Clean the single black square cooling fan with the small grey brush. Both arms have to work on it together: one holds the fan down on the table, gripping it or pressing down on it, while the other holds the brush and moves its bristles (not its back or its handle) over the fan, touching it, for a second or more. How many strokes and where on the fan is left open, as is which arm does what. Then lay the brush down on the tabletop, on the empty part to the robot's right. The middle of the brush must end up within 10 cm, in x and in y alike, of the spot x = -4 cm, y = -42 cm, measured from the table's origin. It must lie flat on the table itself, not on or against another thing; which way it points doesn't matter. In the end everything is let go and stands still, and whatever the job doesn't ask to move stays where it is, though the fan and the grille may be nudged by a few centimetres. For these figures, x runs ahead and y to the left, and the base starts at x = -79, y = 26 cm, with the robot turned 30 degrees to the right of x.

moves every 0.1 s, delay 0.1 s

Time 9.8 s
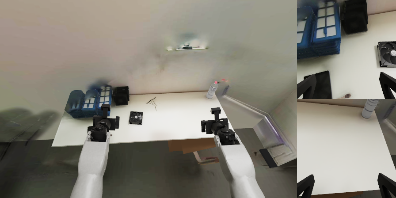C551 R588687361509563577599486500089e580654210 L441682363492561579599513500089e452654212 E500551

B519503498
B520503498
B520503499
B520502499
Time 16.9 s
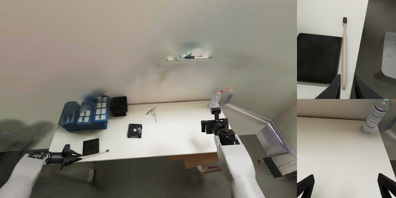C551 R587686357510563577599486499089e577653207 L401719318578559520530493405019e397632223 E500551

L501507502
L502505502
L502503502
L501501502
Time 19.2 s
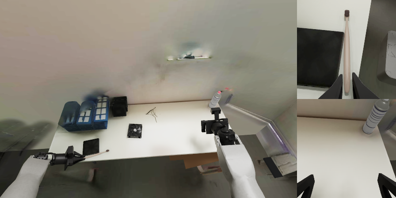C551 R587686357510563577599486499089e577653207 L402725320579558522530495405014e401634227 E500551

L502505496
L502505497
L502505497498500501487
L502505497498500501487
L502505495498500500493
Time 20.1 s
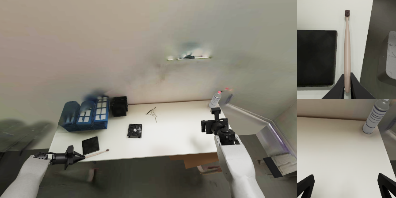C551 R587686357510563577599486499089e577653207 L402725320578558522531494405009e401634228 E500551

L502505495
L502504495
L502505495
L502505495
L502505495
L502504495
L502505495
L502505495
L503505495
L502505495
L502505495
L503492495501501501493
L505480496503502502493
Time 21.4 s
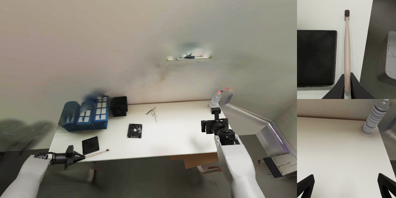C551 R587686357510563577599486499089e577653207 L403725320578558522531494405008e400633225 E500551

L504470496508503503493
L500463500511504504493
L500461502514505505493
L504464502516506505493
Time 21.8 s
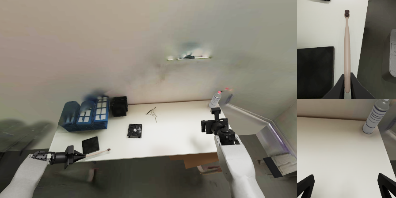C551 R587686357510563577599486499089e577653207 L406713320576559526526508404008e396632215 E500551

L508470501517507505493
L509476499517508505493
L510481500517507505493
L511485501517507505493
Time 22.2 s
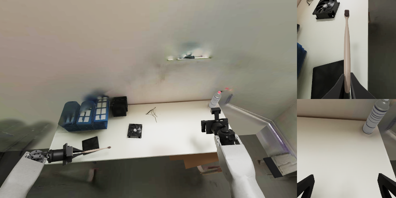C551 R587686358510563577599486499089e577653207 L410704321575558533516533407008e392629207 E500551

L511487502517507505493
L511487503518507505493
L513487503518507505493
L514489501517507505493
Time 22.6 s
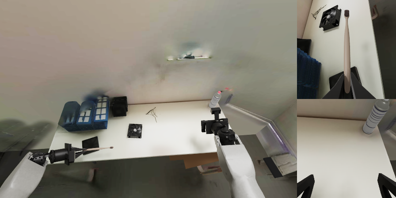C551 R587686358510563577599486499089e577653207 L413701323573556540505554416008e393629202 E500551

L514488502517507504493
L513488502517506504493e498497492
R485502501498493499500 L513488502517506504493e494494493
R469504501497486499500 L510489500516508506493
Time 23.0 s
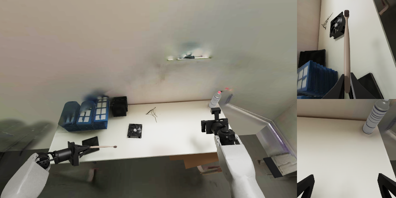C551 R586686357509563577599485501089e578653207 L420697324573549547492574434008e395631199 E500551

R475503502497488499500 L503490502510504504493
R482502503497489498500 L507489504510503502493e491492499
R476503503497486497500 L511489503514505503493e487489499
R479502503498488498500 L503494499509505505493
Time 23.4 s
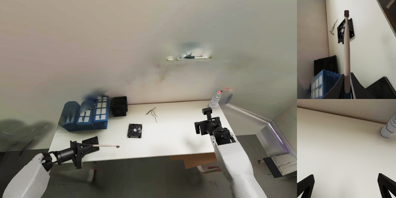C551 R573688358494567574596485522089e585652209 L424695324574545549483584449008e394630197 E500551

R480502503497489498494 L500490505510503504493
R475504503496487498494 L506490506514504505493e488490501
R476502503497488499500 L507494503510503504493e481484503
R480501504498489498500 L506497501509503506493
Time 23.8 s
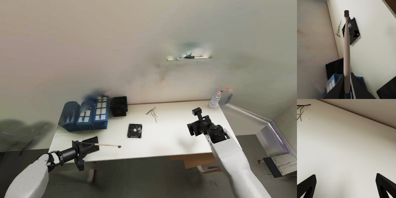C551 R561690358481570569591486540083e592651214 L428694324575541552477590462008e391628197 E500551

R476503504497486497500 L499491509514501509493
R479503503498489498500 L503493507511501506493e486487504
R480500506498489498495 L509497504510501505493e485487504
R475501505497486498495 L506499504512501509493
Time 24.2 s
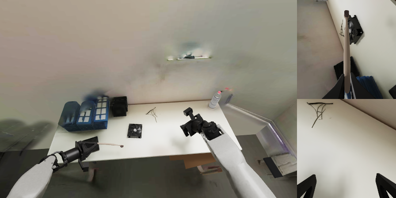C551 R553691359474573563583484553082e596649220 L431695325572540557468592477008e388625197 E500551

R477502503497488499500 L498492511511499507493
R482498508499490499500 L506493508511500505493
R475501506498487498500 L509498507513500507493
R478503503498488498500 L508499505510500505493
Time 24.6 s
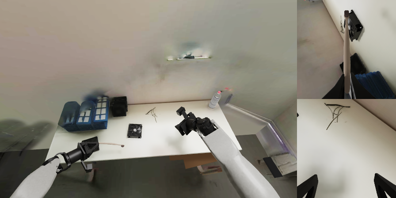C551 R541694358463577552571487569079e599647228 L430694329567538564456590493008e387624197 E500551

R479499507498489498495 L509497505510500505493e500500501
R473501506497486498495 L508496508513500508493e500501502
R478501505498489499500 L505495507510501506493
R479498508499489499500 L505495508511500506493
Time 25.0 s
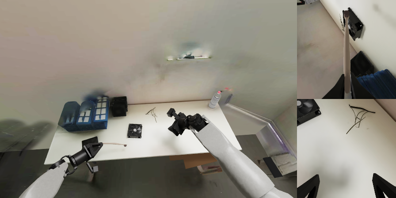C551 R531695358457580543559489580074e600644237 L434695329565535568450586504008e389625196 E500551

R473502505497486498500 L506495510514500508493
R477503504497489498500 L506496508510500506493
R477497509499490499495 L508498506510500505493
R470500507498486499495 L507497508514500508493
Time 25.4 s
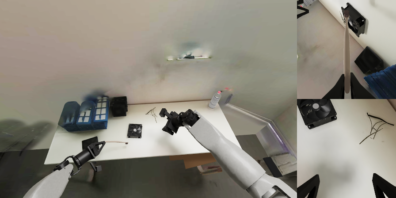C551 R522697359452582532545491589073e599641246 L437695331562530572442579518008e390627197 E500551

R477501504498489499500 L505497508510500506493
R474497507498489500500 L507496508510500505493
R469500505497485499500 L507497509513500507493
R477502506498489498500 L505497508510500505493
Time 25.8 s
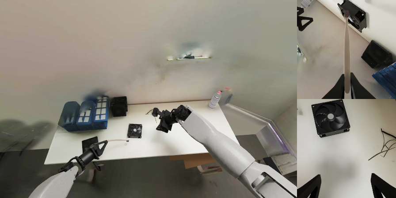C551 R511698359448583519528495596070e594638256 L440695333560524576434569530008e393629197 E500551

R473498508499490500495 L507497507511500505493
R469502504498487500495 L508496509515499508493
R471512503497489498500 L509497510516499510493
R472509505498493499500 L510498510514500508493
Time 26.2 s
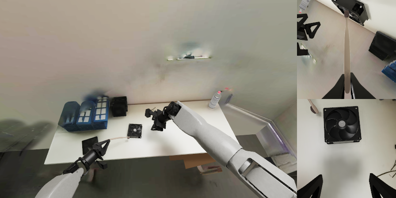C551 R500702360448585506510499599065e586635266 L445696335558515580427552544008e397632199 E500551

R480506504499496500500 L505497508510500505493
R488508502 L502496509509499505493
R492510501 L502496508509499505493e496498510
R495512500500499499500 L501497508508499504493e493496512
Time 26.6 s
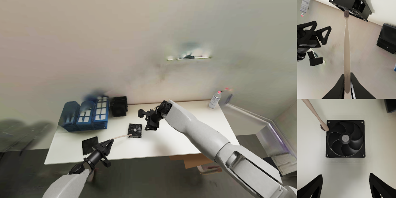C551 R493704361447585503506500600065e578633270 L448696336558509581424541550008e400634200 E500551

R494510500 L500496507506500503493
R493506501 L495494509505499504493
R494501502 L498495508507499505493
R497499502 L501496507509499505493e495497513
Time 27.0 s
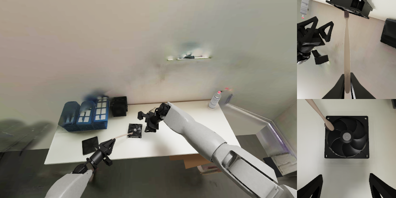C551 R492708361448585503506500600065e576633270 L450696337558506581422532554008e399634204 E500551

L503497508510499505493e494496516
L502496508508500505493
L493493510505499503493
L492493508
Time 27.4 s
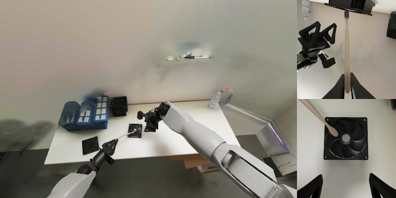C551 R492708361448585503506500600065e575633270 L453697337559501581421521557008e399634207 E500551

L496496504
L496496503
L496496503
L497497503
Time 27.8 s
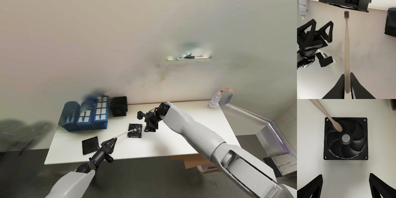C551 R492708361448585503505500600065e575633270 L452697338558501582420521557008e399634208 E500551

L498498503
L499498502
hold
hold
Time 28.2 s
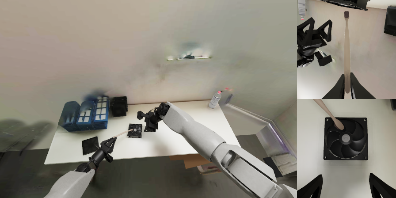C551 R492708361448585503505500600065e574633270 L451696339558500582420521556008e398634208 E500551

hold
R491508500
R482517500
R475520497
R471519496 Le490492507
R480516498 Le488491509
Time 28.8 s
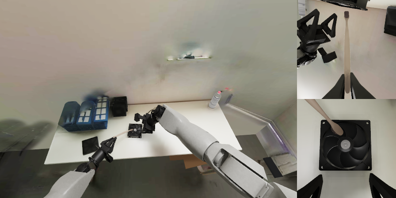C551 R485716361448585503505500600065e567632271 L451696339557500582420521556008e398633208 E500551

R490513500 L498498502
R496511500 L496496504
R502513501 L502501499
R501513501 L502507495
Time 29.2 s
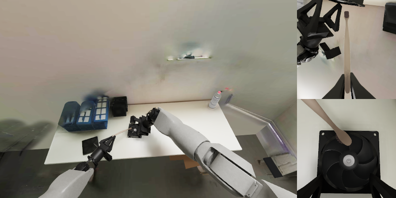C551 R481720361447585503505500600065e559631273 L450695340558500582420520557008e395632210 E500551

R501513500 L498507496e494495506
R503511499 L496507498e494495507
R504510497 L497504502
R506509495 L493501506
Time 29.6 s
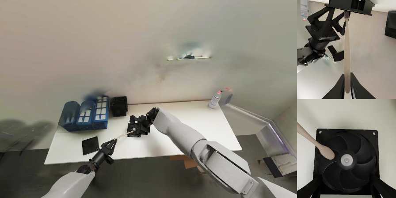C551 R479720363446584503504499600065e557630274 L451698338558500581420521557008e395631212 E500551

R507510494 L494501506498500501493
R506509495 L494501508
R506510494 L494501512
R506509495 L497501515498500501493
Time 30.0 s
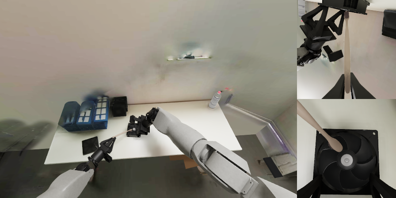C551 R479720363446584503504499600065e556630274 L449698341558501581420520557008e395631214 E500551

R506508495 L501502515e497497515
R506508495 L508501512498500501493e497497515
R506508495 L510500511498500502493
R506508495 L511500507
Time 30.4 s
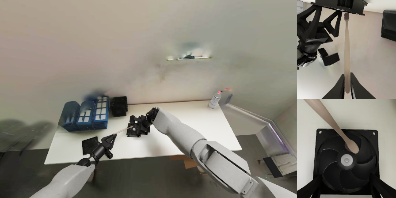C551 R479720363446584504504499600065e557630274 L451698346558504581420520556008e395631218 E500551

R506509495 L513501502498500501493
R506509495e506500501 L515502496497501501493
R506508495e507500501 L516503492497502501493e492493504
R507508495 L510503488e489491503
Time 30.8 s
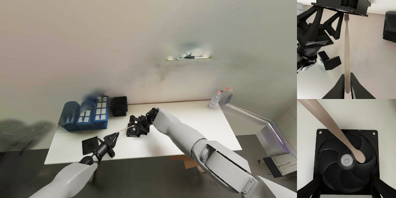C551 R479720363445584504505499600065e557629274 L456698346558506581420521556008e394630219 E500551

R507509495 L504501487498501502493
R507508495 L494499489
R507508495 L494502485498500502493
R507508495 L492505484497500502493
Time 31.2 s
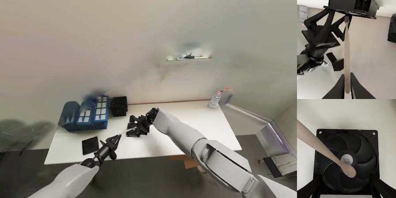C551 R479720363445584504505498600065e557629275 L457698343559508581420520556008e391628219 E500551

R507509495 L490504486e486487499
R507508495 L486503491498501501493e486487502
R507508495 L483502496498501502493
R508509495 L482501505498500502493
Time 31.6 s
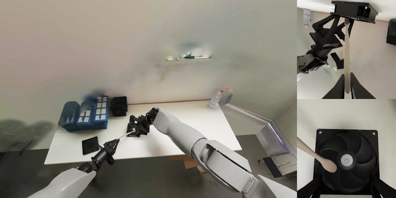C551 R479720363445584504505498600065e557629275 L454699337560511579421521557008e387624218 E500551

R507508495 L484502507498500502493
R507508495 L489503510497500501493
R507509495 L492502512497500501493
R507509495 L496503513497500502493
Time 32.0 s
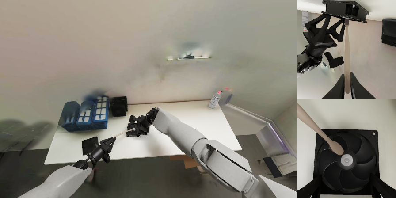C551 R479720363445584504505498600065e557629275 L449699340560513579421521557008e386623219 E500551

R507509495 L500503514
R507508495 L501503509
R507508495 L505502506e500498510
R507508495 L507502504498500501493e499497509
